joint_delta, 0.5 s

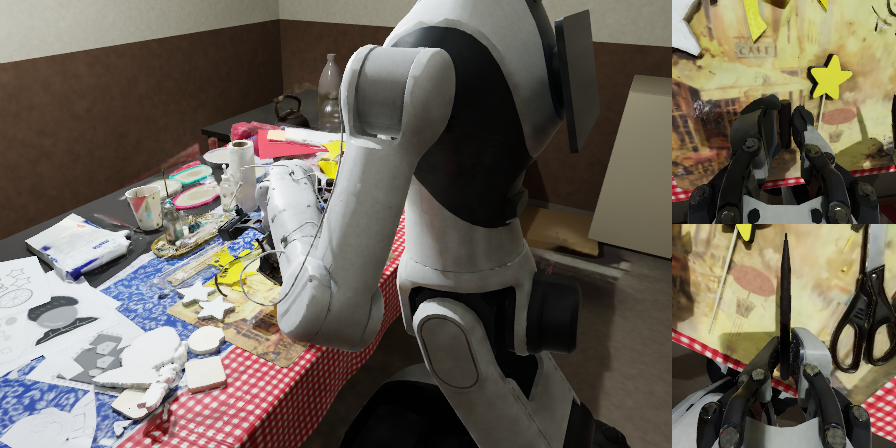R joints -60 -65 20 -118 -66 50 84, 241 10 53, 22 23 -95, 44 -89 -11, 9. L joints 83 -56 -55 -123 58 45 -76, 302 155 59, 29 -13 -95, 1 -99 14, 10. Camera -258 823 659, 46 -75 -48, -85 -52 0

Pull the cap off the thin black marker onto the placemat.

R565476417558502517504491 L504513537522559512482490
